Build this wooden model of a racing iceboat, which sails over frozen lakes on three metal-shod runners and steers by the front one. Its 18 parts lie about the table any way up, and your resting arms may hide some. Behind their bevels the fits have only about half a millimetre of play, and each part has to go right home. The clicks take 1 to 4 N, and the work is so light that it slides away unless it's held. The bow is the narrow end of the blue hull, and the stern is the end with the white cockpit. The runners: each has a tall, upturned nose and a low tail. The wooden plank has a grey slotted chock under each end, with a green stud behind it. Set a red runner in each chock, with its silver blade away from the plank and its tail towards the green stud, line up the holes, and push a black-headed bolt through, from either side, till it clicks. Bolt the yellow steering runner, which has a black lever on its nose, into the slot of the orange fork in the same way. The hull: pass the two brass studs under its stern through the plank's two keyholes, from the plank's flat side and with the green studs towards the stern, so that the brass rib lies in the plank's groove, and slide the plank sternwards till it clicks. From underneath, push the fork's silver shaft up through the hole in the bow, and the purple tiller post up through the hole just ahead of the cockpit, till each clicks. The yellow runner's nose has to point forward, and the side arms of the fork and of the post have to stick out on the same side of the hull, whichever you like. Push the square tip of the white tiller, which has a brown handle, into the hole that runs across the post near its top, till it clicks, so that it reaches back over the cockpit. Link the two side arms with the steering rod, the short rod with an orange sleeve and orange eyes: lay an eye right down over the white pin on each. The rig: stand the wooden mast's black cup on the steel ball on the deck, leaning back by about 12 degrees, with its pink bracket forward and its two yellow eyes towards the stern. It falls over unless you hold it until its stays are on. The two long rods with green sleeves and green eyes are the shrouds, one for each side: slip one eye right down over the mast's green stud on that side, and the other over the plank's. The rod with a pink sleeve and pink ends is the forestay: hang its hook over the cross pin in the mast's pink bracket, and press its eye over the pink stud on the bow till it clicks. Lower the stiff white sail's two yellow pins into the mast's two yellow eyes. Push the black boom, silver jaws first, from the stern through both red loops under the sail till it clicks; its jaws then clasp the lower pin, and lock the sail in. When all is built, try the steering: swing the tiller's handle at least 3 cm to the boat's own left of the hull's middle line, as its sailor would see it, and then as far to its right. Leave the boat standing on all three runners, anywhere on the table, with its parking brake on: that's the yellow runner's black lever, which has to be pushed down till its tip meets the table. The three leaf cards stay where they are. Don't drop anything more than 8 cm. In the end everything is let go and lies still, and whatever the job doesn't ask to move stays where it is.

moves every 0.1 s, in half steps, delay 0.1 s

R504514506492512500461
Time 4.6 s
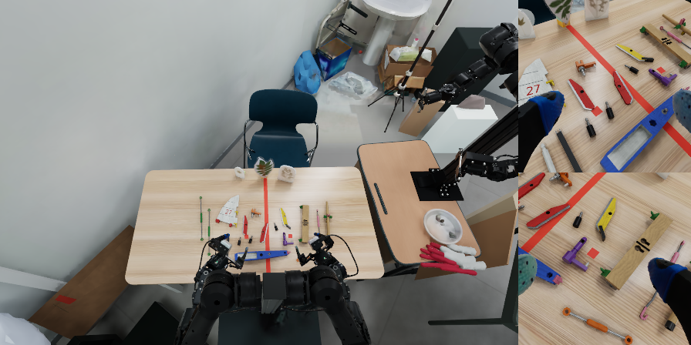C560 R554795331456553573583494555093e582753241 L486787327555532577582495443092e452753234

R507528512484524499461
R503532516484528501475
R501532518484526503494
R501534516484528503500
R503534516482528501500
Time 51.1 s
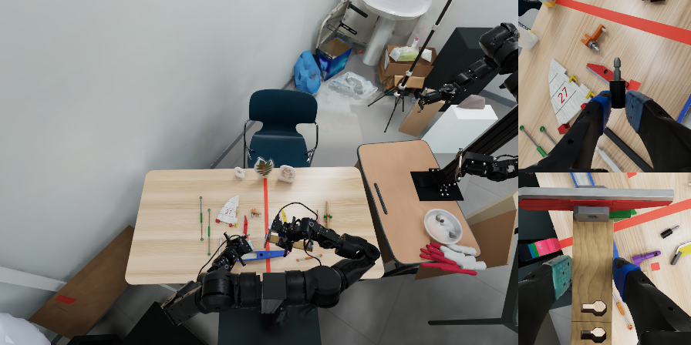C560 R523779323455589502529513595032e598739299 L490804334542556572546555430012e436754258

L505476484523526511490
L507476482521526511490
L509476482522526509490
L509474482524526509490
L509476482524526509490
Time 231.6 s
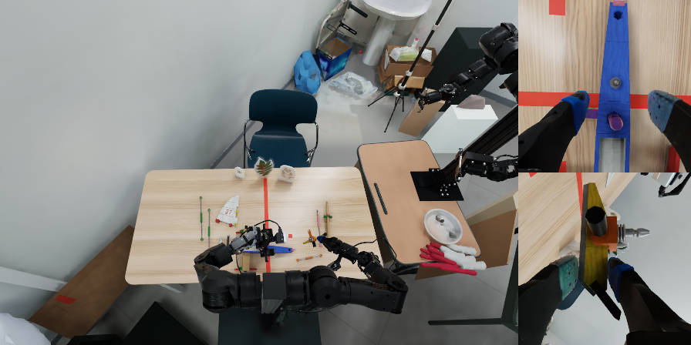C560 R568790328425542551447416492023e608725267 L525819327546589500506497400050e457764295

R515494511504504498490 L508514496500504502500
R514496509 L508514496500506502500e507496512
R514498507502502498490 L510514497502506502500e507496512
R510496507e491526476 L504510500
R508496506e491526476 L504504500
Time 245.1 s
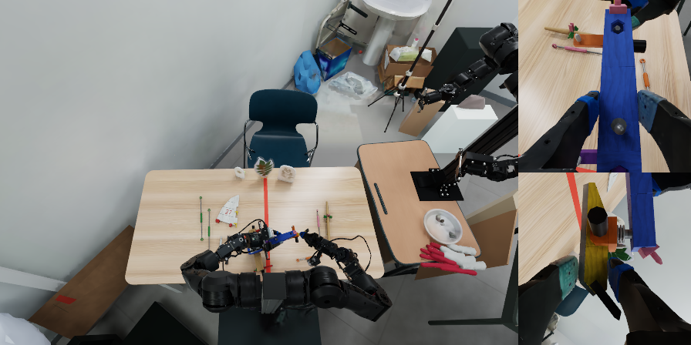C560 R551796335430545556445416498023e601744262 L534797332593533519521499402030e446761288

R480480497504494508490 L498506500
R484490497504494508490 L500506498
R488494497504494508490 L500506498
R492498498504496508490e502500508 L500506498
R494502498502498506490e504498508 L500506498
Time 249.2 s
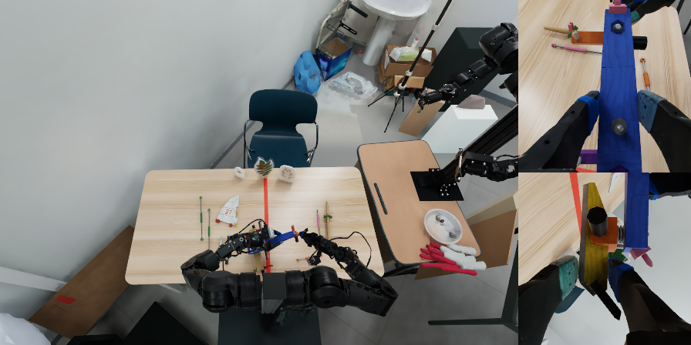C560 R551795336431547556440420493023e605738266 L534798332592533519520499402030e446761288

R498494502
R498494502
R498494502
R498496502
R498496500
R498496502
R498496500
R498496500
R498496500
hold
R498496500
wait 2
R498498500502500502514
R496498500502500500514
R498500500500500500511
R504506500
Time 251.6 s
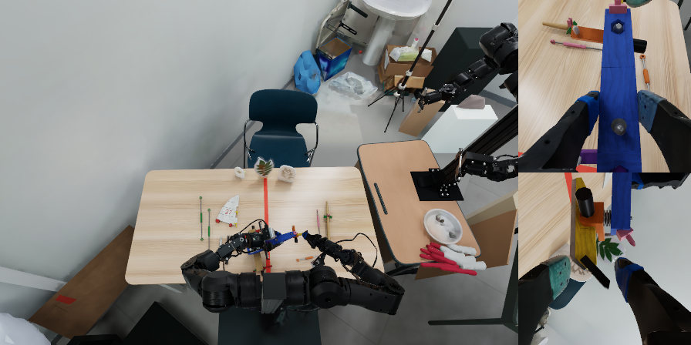C560 R556788332430543557443418492036e608728267 L534799331591537518520499402030e446761288

R525526481472524495500 L504512502499504510490
R519530485472526495500e498506468 L504512502497504510490
R521524489474528497500 L506510500497504510490
R522522491474528497500 L506510502499504510490
R522520493474528497500 L508508502500504508490
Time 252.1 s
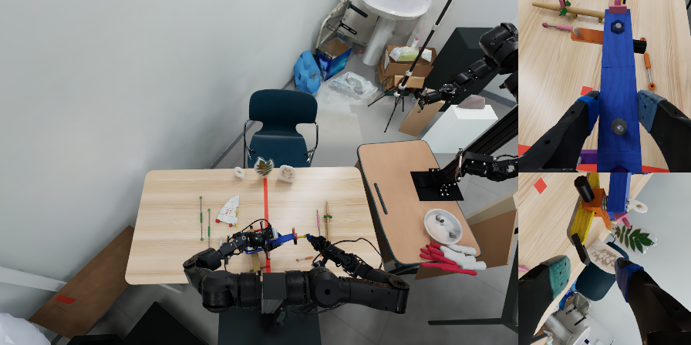C560 R560793329444557560444420523036e608722266 L534804331587548515517499401030e448761290

R522524491474528497500e492522460 L508508500500504508490
R523524489474528497500e490526459 L506508500500504508490
R520520495474530499500 L506508500500504508490
R520520493474530499500 L506508502499504510490
R522518493476528497500 L506508500499506510490
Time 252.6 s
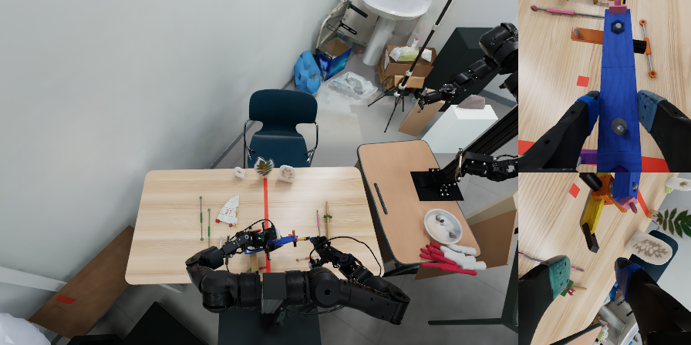C560 R563797326457569558453428551036e607725260 L534808331582556512515499401030e450761292

R522520491474528497500 L508508500500506508490
R522520493474528497500e495520490 L508508500500504506490
R522520491474528497500e494522492 L506508500500504508490
R521520491474528497500 L504510500499504510490
R521520491474528497500 L506508500500504508490
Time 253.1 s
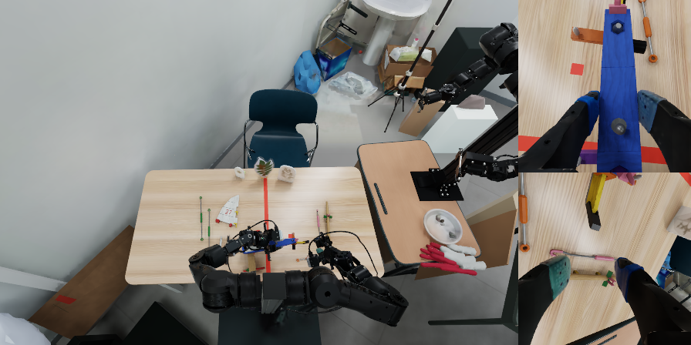C560 R567801325472582549472444578036e606728260 L534813330575566508511499401030e453762294

R521522489474528497500 L508508498500506508490
R521522489474526497500 L506510500500506508490
R521520489474526499500e506496530 L504510500500504508490e516508501
R523520489474528497500e510492537 L502512500502504508490e514508499
R527522489472526493500 L504510500502504508490
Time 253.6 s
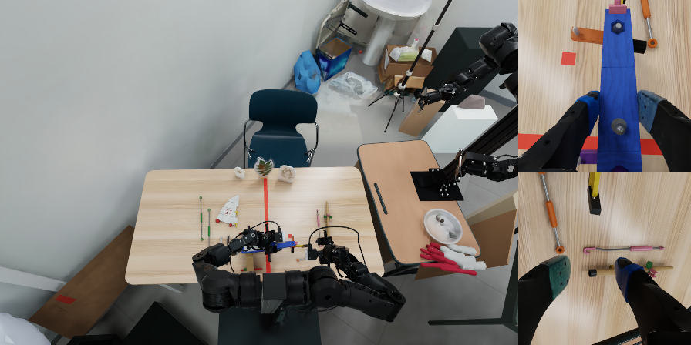C560 R570804323482592536495463593036e606731263 L533818329569572504507499400030e455763296

R523522489472526497500 L504512498499504510490
R522520491474526499500e499514520 L504514496499504510490
R522520491476526499500e501508524 L502512500502504508490
R520514495484514495500 L502504502
R516512495486512495500 L502504502502504504490
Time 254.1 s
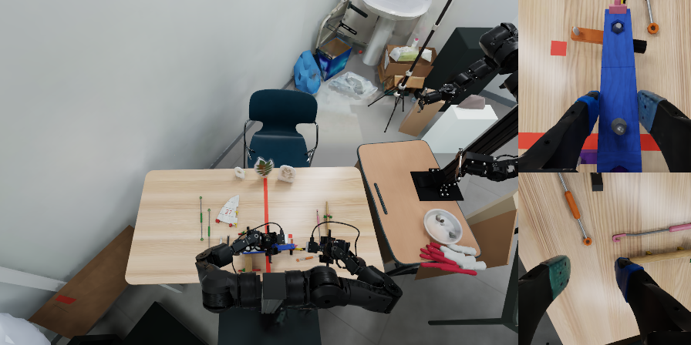C560 R574808321489597520516482597036e607734268 L533822327563578501504498400030e458763296

R515514491482516497500e499504518 L502506500502504506490
R514514493482516499500e501500522 L502506502502504506490
R520512495484514497500 L502508502502504506490
R520512493482516497500 L502508502502504506490e512508497
R517514491482518497500 L500508500502504506490e512508495
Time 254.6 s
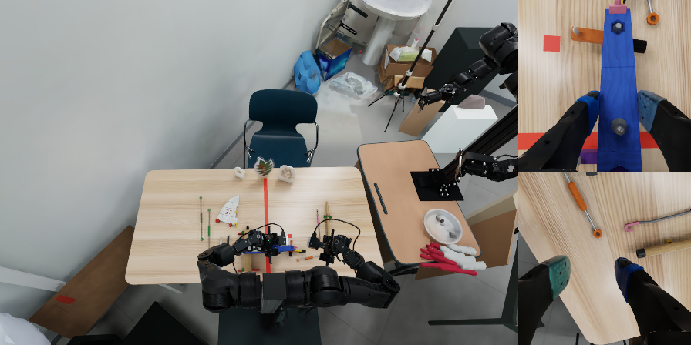C560 R576810320491599508531496595036e606735272 L532825326557582500501499400030e459764297

R510510495490510497500e501496516 L502504500
R506506498e503488514
R510504497
R506504498
R508502496
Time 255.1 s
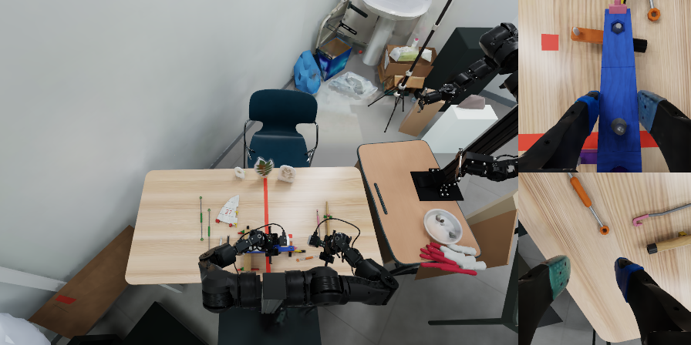C560 R576812319491600504535499594036e606736273 L533825326557582500500499400030e461764296

R508502496
R508502496
R506502498
R506504498
R506504496
R506504496
R506502496
R506502496
R504504496
R504504496 L500500500500500500520
R506502496 L500500502500500500520
R506502496 L500500500500498500516
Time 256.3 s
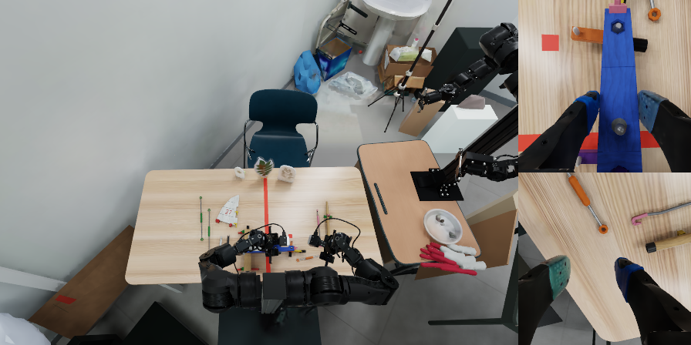C560 R577811319491600504536499593036e606736274 L532825327557582500500499400047e461764296

R504504496 L502496500
R506504496 L502496500
R506504496 L502496502
R506504496 L502496502
R504504496496494498495 L486470501
R502506496496492496495 L470444500
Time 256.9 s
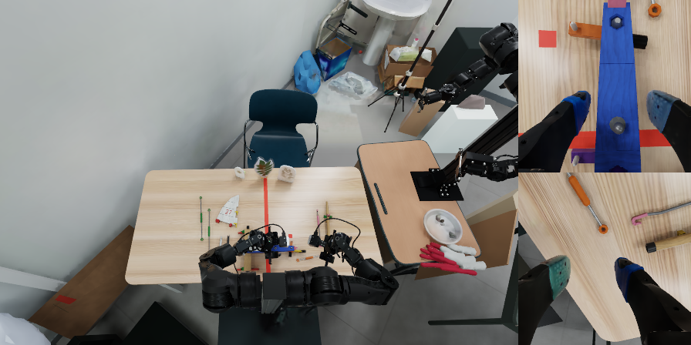C560 R577811320491600504535499594034e606736274 L531825326556583499501499400048e459764296

R500508496498492496500 L462430504
R502506496498492498500e503490510 L480452505
R500506496498492498500e503488514 L482452505
R504504498498492494500 L470442500
R502506498498492496500 L460430506
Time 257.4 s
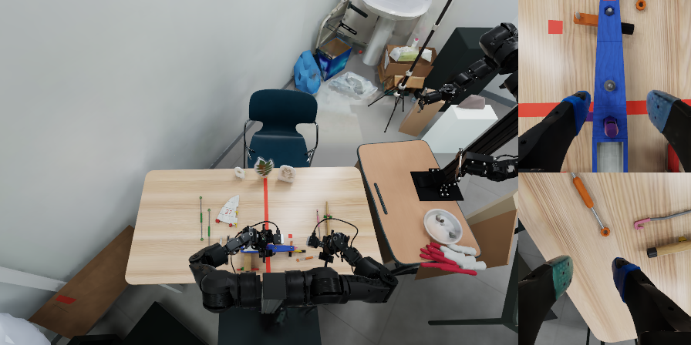C560 R576812319493600503531500595032e606736276 L523812325556583499501498400048e450760295

R504504498498494496500 L476450505e465468510
R500506496498492496500 L478450503e467464510
R500506496498490496500e501496512 L468442500
R496506496498490496500e501494514 L460432504502500500500
R502504498498494496500 L476452505
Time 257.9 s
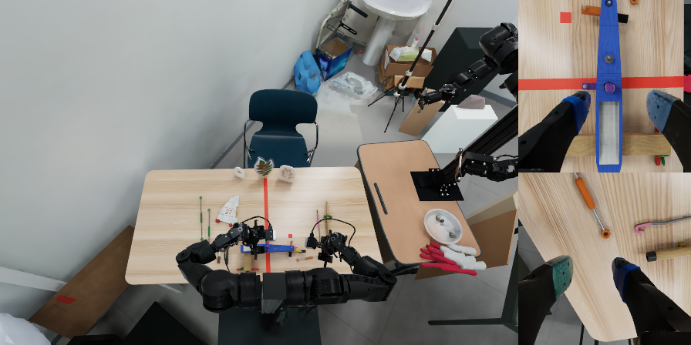C560 R575813319495600502526499597032e606736277 L514800326556583499502497400048e441752294

R502504500498492496500 L470458502500490502500
R502506498498490496500 L454452498494478504500
R500506498498490496500 L454454506498478504500
R498506496498490496500 L460464504498476506500
R498508498498488494500e499500516 L456470500494470508500
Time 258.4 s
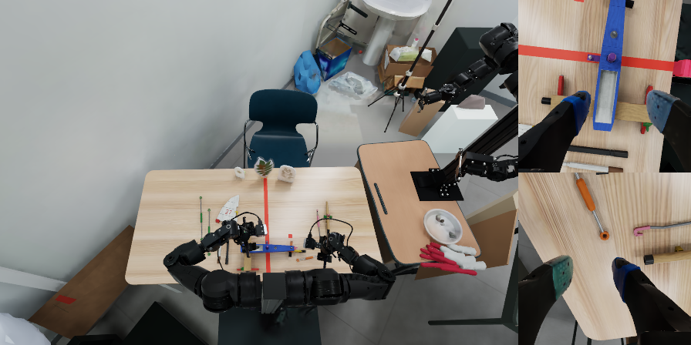C560 R574814319497600502521498598032e606736278 L505791326552585504518494402048e434745291

R496508496496486494500e499500518 L450476501494466508500
R498508498498486494500 L454480502494466508500
R496506500498486494500 L458490500492464508500
R494508498498486494500 L462494500492466508500
R494508500498486494500 L460500498492466508484
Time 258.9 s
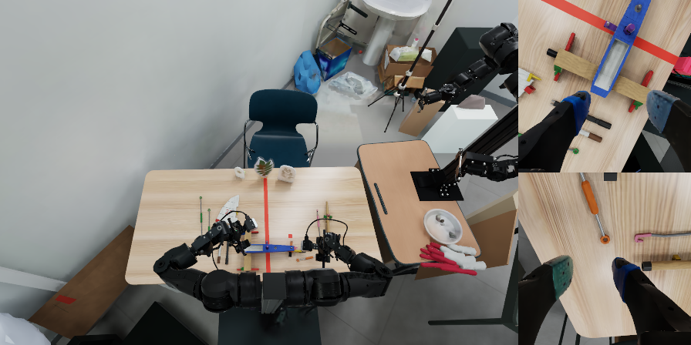C560 R572815319500600502512498599032e605737281 L492788327542590513549490414048e429740286

R496508498498486494500e497500518 L462502496492466508483
R494508498498486494500e497496520 L462506496490464507490
R498506498498486494500 L462508496492466508500
R498506500498486494500 L460510496491466510500
R496508500498486494500 L462512496490464507500
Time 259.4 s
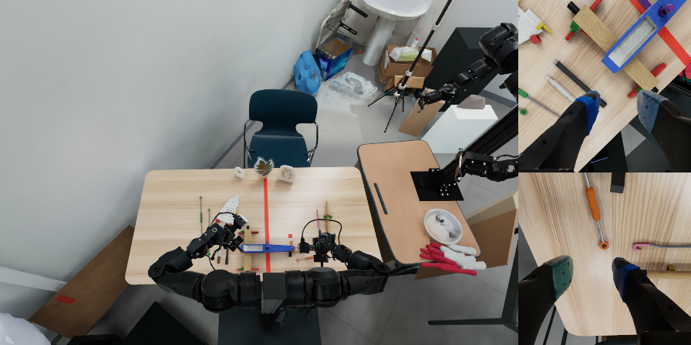C560 R571817318504600501502499600032e604738284 L481791327529594518575489435032e427738282

R494508500498486494500 L462514498490464507500
R498508500498486494500e495500518 L460518498490464507500
R496508500498486494500e495498520 L458520498491464510500
R498508500498486492500 L458522498491464510500
R496508502498486494500 L460526498490464507500
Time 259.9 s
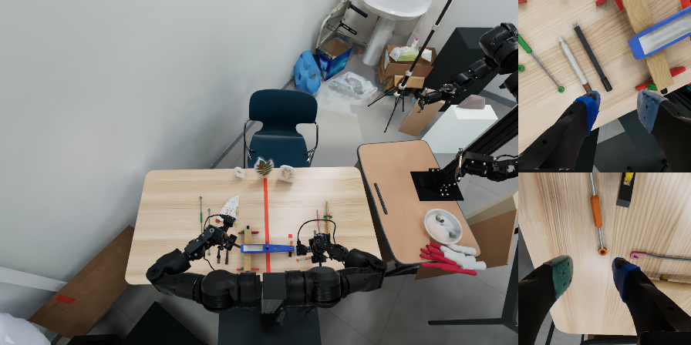C560 R568818318507600501492500600032e603740287 L472795327516597518592491463032e426737280

R498506500498486494500 L458528498490464507500
R500508500498486492500 L458536498489464509500
R498508500498486492500 L460544498489464509500
R498512500498488494500 L474558501494474506500
R504516502500490496500 L484566503496484502500e516540497
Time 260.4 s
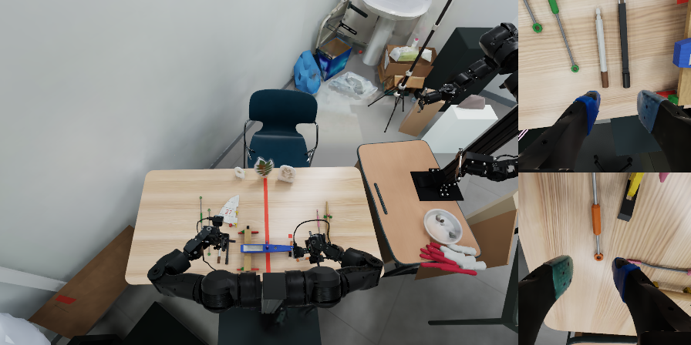C560 R566820318511599501483500599032e601742288 L461805327504599513600497493032e427740280

R504516500498492496500 L490566499494490502500e520542497
R504512498498494496500 L494540500496492500500
R504512498 L498530502
R508512498 L502530508
R506514494 L504532504
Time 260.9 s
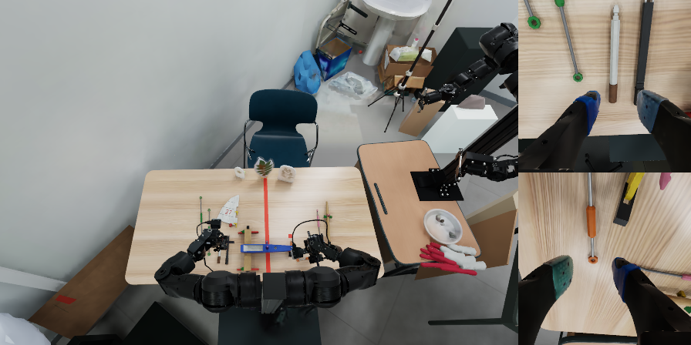C560 R567822319512599503480500598032e600743289 L459817328502599511600498499032e430747280

R506512496 L502526502
R506512496 L502520500
R506510498 L504516502
R506510496 L504514502
R506508496 L504514502
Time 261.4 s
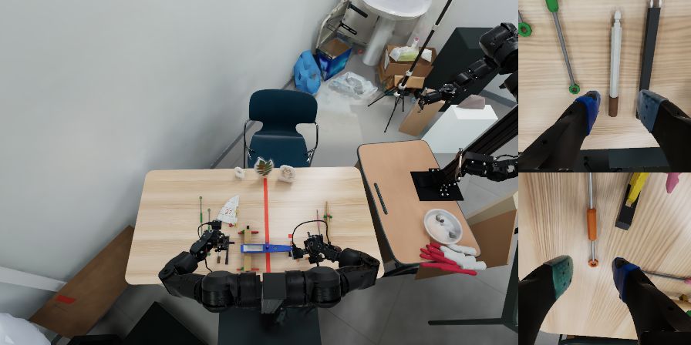C560 R567823319512599503480500598032e600744289 L459823328502599511600498499032e432750280

R506508496 L504514502e510516495
R506508496 L502512502e510516495
R506508496 L504506500
R506506496
R504504496 L504498504
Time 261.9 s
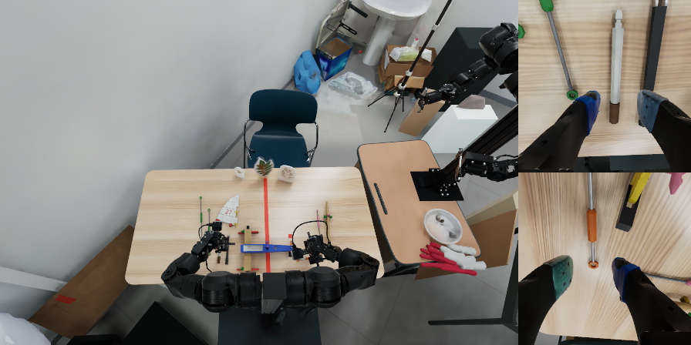C560 R567824319512599503480500598032e600745289 L459826327501599510600499498032e434752280

R504504498 L504498504
R504504498 L504496504
R506504498 L502496504
R506504496 L502496504
R506504496 L502496504
R506504498 L502496504
R506504498 L502496504
R506504496 L502496504
R506504496
R504504496
R506518496498500498500 L502514502
R506532494498502500500 L502528504
R509540490 L504536504
R511542491496502498500 L502536502502500500500
R508536492 L500532500
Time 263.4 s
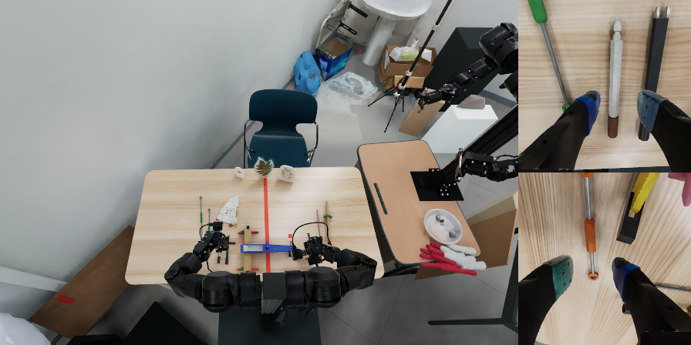C560 R567831318510599502483499599032e598747289 L460831330503599513600498499032e436754281

R508530494 L498528496
R508520494 L500520498
R508514494 L500514496
R506510494 L500508498
R506506494 L500504496
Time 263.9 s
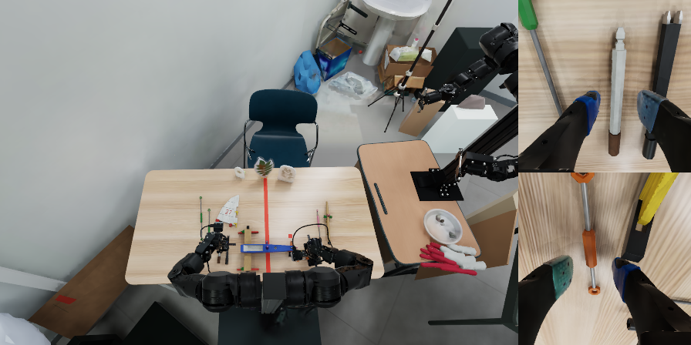C560 R568835318511599502484500599032e597749290 L460835330502599512600498499032e438756281

R504504494498496498468 L502502496498502500468
R506504496498496498468 L502502498498502500468
R506504494498498498483 L502502498500500500482
R506504494498498498492 L500504496500500500492
R506504494496498498492 L502502498500500500492
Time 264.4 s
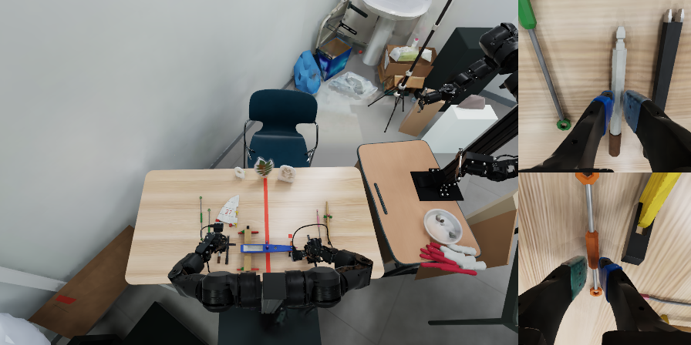C560 R567835318510599502483499599008e597749290 L460835330503599512600498498009e438756281

R506504494496498498492 L502502498500500500492
R508496496 L502494498
R508490496 L502488498
R506478496 L500476498
R508470496 L498468498
R508464502 L500464502
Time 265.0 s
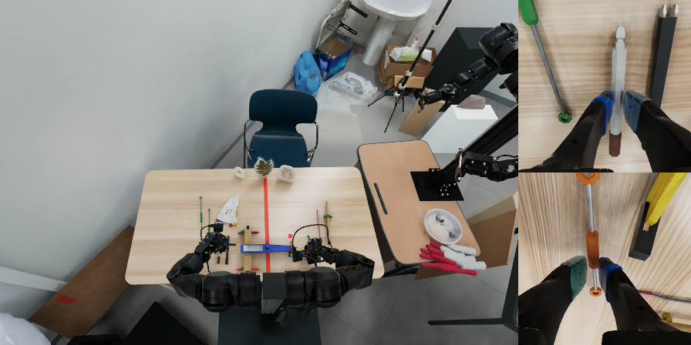C560 R567832317510600500484501599008e598748289 L460832329502599512600498498009e437755281

R506464502 L504464502
R506478504 L502476504
R506494504 L502490502
R508500502
R508500500
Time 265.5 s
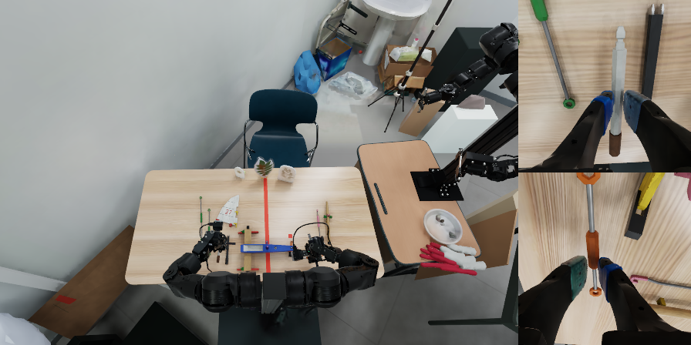C560 R567827317510600501484501599008e600745289 L460827329502599512600498497009e434753280

R508500500
R508500502
R508500500
R508500500
R508500502
R510500501
R508500502
R508500502
R508500500
R508500502
R504482502 L506492496498516500491
R502462504 L515484491498532500491
R487460513 L519478489500540500491
R477466519502500496492 L521480487500540500491
R469470522500502498492 L521480489502540500491
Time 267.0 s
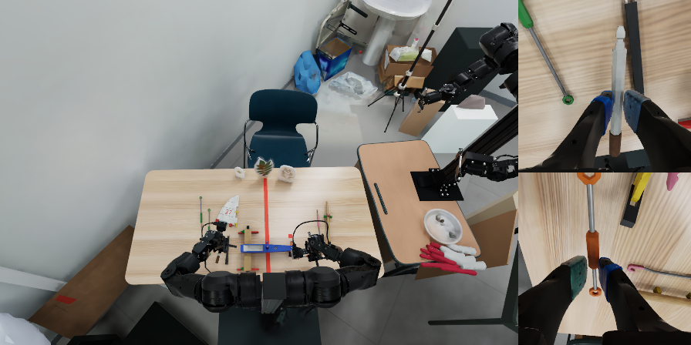C560 R565820318512599500485502599008e600744290 L463823327506599510597497475009e433750281

R461474524 L521480489500540500491
R463476526502502498492 L519478487500540500491
R461478524 L519478489500540500491
R459482526500502500492e476504541 L519480487500540500491
R458484528e474500545 L521480489500540500491
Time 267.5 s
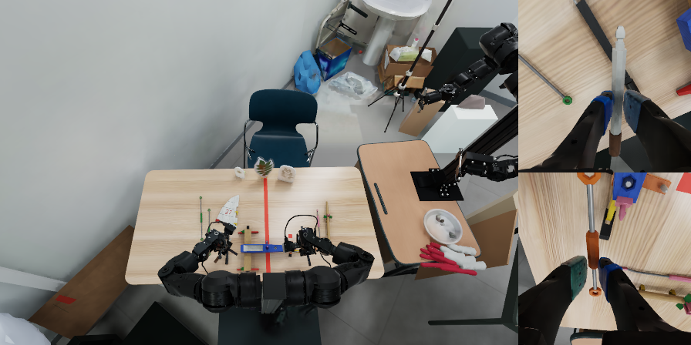C560 R554814322510599498489503599008e595747296 L468818324509599507582496443009e431748282

R465490526500502496492 L519480489500538500491
R463494526 L519478489502538500491
R459500524500502496492 L519480489500540500491
R461504526500504496492 L521480487500540500491
R461510524 L519480489502540500491
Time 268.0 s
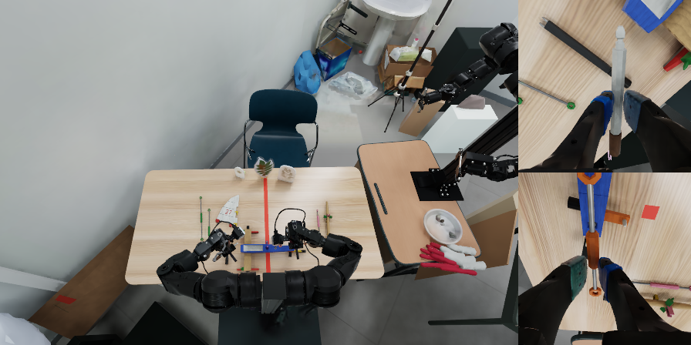C560 R543812328511599498494503600008e587749305 L473813321511599503558496419009e431746283

R463512524498502498492e458504534 L521478487500540500491
R463516522498502498492e456502532 L517480489500540502491
R467516524500502496492 L519480491500536500491
R479514517 L514488493500524498491
R489516511 L514490495500520498491
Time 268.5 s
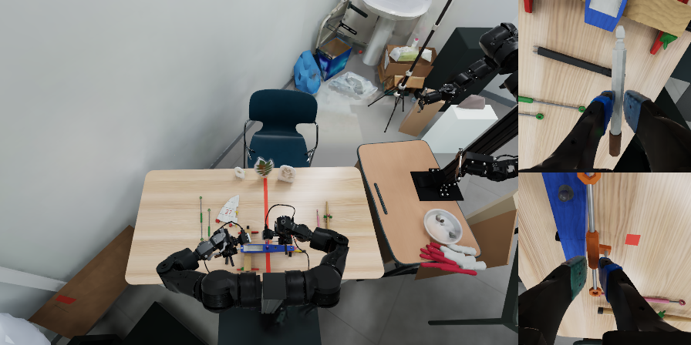C560 R534815332512599496497505600008e577751311 L477808318511599500531496405009e430745285

R493520510500500498492 L514490493500522500491
R492522508 L514490493500522500491
R494520508 L512492495500518498491
R500518502 L512492495500518498491
R502518500 L512490493500520498491
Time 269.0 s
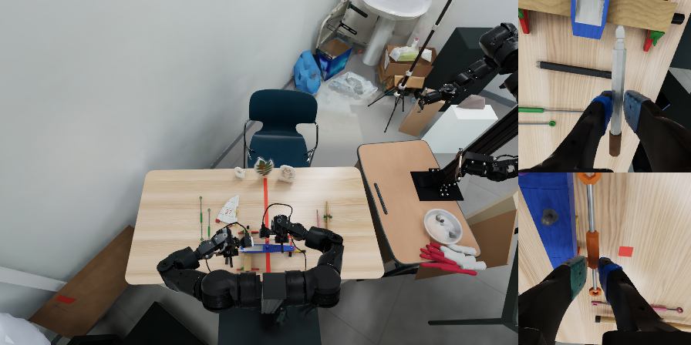C560 R532819334511599496499504600008e574752312 L479805317511599498515496401009e431744286

R504518500 L514490493500520500491
R504518500 L512490493498520500491
R504514500 L512494495498514498491e501490514
R504508500 L506498500e499490510
R502506500
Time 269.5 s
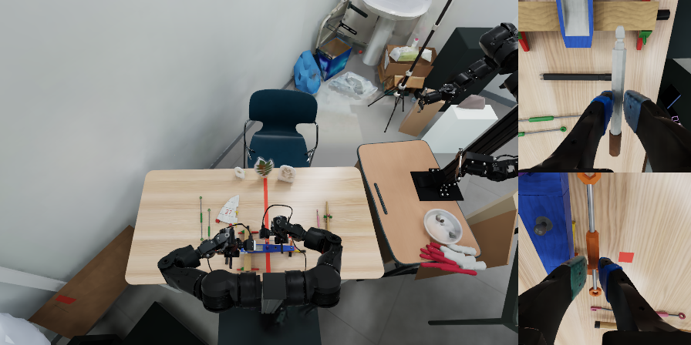C560 R532821334512599496499504600008e573753311 L481804316511599496502495400009e431743288

R502504500
R504504500
R504504500
R504504500
R504504500
R504504500
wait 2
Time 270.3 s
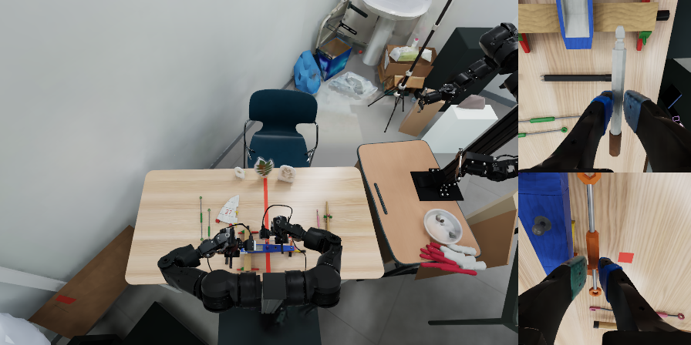C560 R532822334513599496498504600008e573753311 L481804316511599496502495400009e431743288

hold
hold
R500498500502500502492
R500496500506500506492
R500498500503502510492
R504500500501504512492
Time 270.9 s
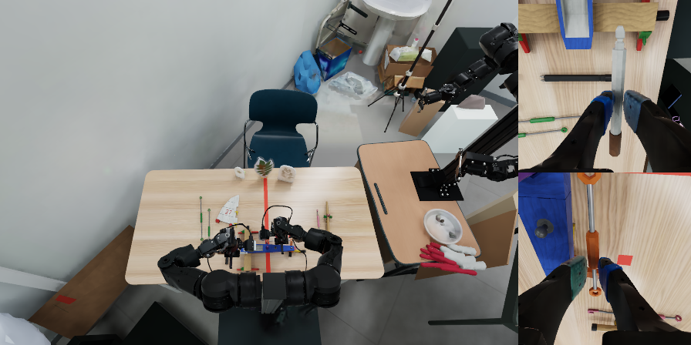C560 R532822334509600498497503600008e574754310 L481804316511599496502495400009e431743288

R502500502499506512492
R502500504499506512492e515508483
R502502504500504508492e507510484
R504506500
R502504502
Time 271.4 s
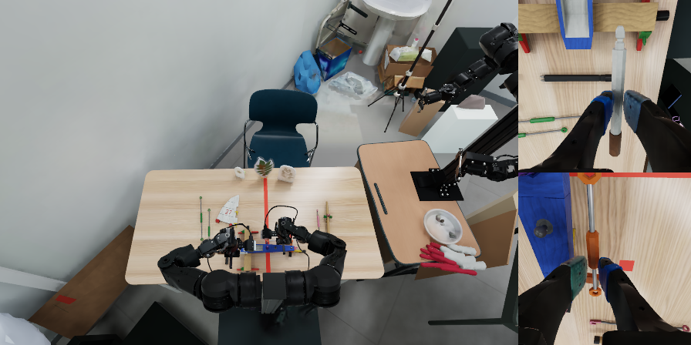C560 R531823334501600497499503600008e577755308 L481804316511599495502495400009e431743288

R504500504
R502498504
hold
R502498504
R504498504
R502498504
R502498504
R502498504
R502498504
R502498504
R502498504
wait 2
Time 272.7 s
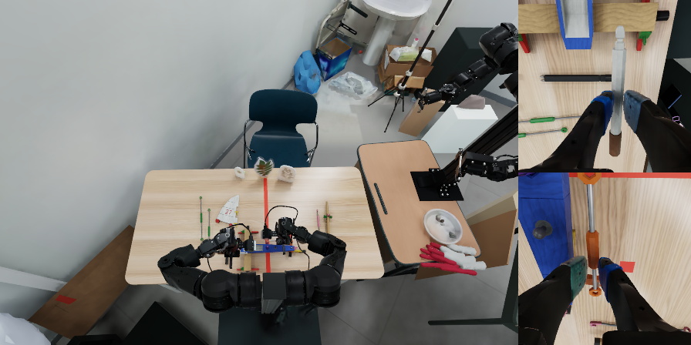C560 R532823334501600497500503600008e577755308 L481804316511599495502495400009e431743288

hold
R504494502
R504490502500502498492
R502498500
R496504500
R498504500
hold
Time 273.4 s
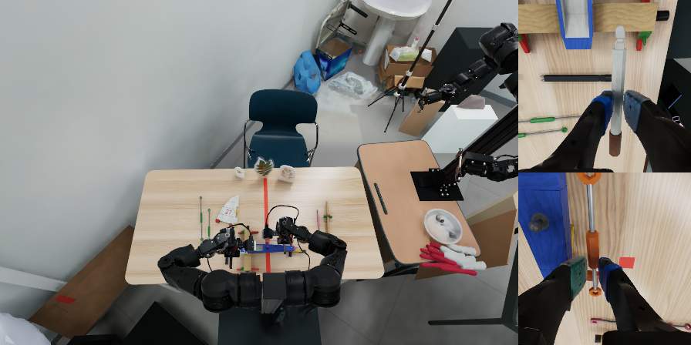C560 R533823335502600497501503600008e577755307 L481804316511599495502495400009e431743288

R496500498
R496500498
R496500498
R496500498
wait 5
R498496500
R496492500
R496498500
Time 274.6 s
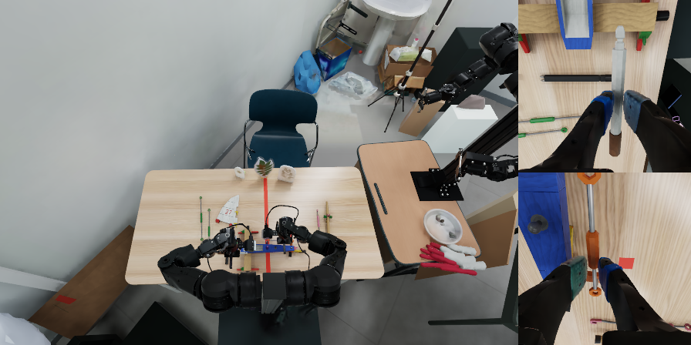C560 R533823334502600497501503600008e577755308 L481804316511599495502495400009e431743288

R496504500
R498504500
hold
hold
hold
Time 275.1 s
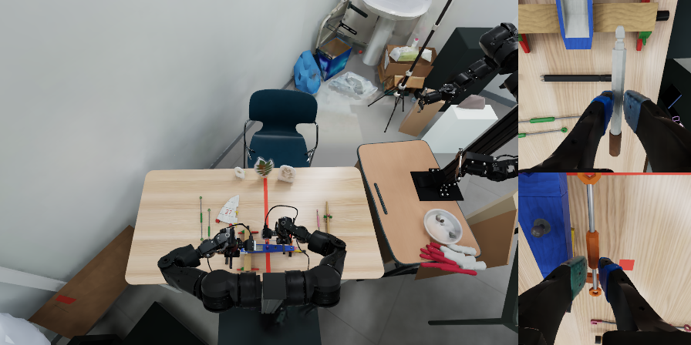C560 R532823334502600497501503600008e576755308 L481804316511599495502495400009e431743288

R502504500
R500506500
R502506500
R500506498
R502508498
R500508496
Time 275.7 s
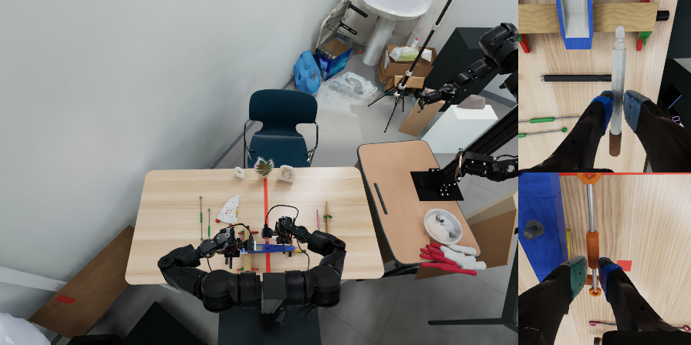C560 R532824335501600498501502600008e576755308 L481804316511599495502495400009e431743288

R500508496498498504492
R500510496498498506492
R502506496
R504504496
R506502498
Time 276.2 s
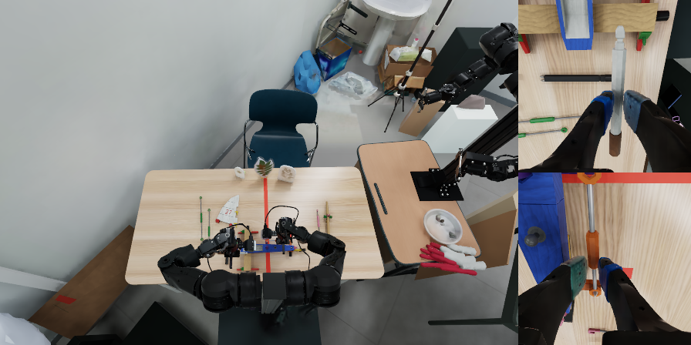C560 R531825335498600497500503600008e576755307 L481804316511599495502495400009e431743288

R506502498
R506502498
R504502498
R506502498
R504502498
R504500498
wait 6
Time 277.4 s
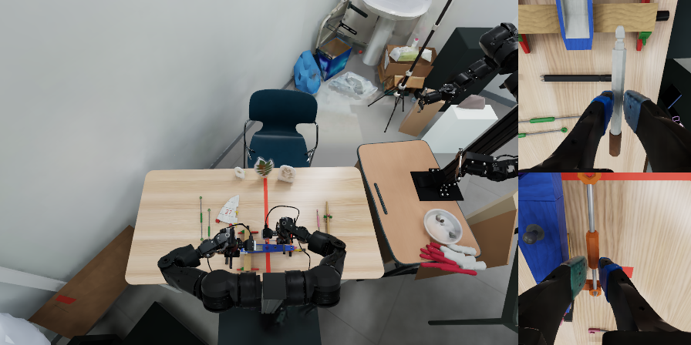C560 R532825335499600497500503600008e576755307 L481804316511599495502495400009e431743288

hold
hold
hold
R496500500500498498492
R490500501500496496492
R492500502
R492500500
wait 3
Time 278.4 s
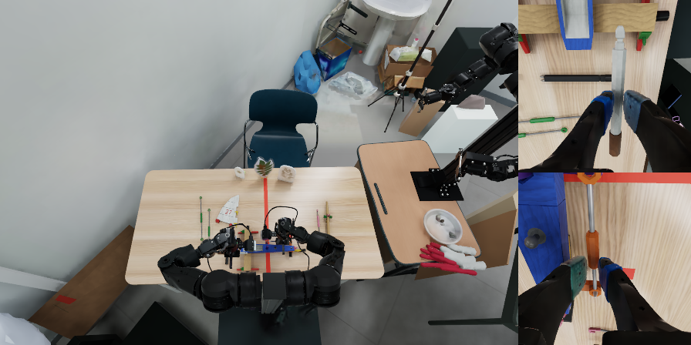C560 R531825334500600497499503600008e576756307 L481804316511599495502495400009e431743288

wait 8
R500498500502502504492
R500496500502502508492
R502498500502502502492
R504502500500502494492
hold
